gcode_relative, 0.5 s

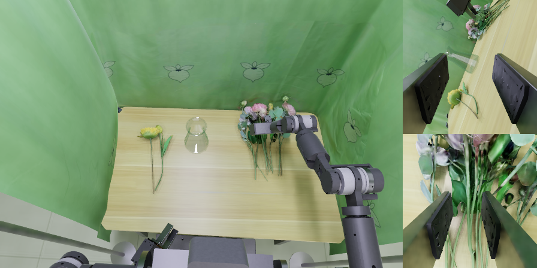R 618 -220 110, 39 6 -92, 15 -99 0, 26. L 173 140 126, 88 -47 -7, -26 -36 -90, 39. Camera 39 35 1246, 43 1 -90, 5 -100 1

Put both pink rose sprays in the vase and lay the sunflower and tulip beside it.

T1 G91 G1 X12.6 Y2.4 Z-23.8 A0.0 B0.0 C0.0 S23.7
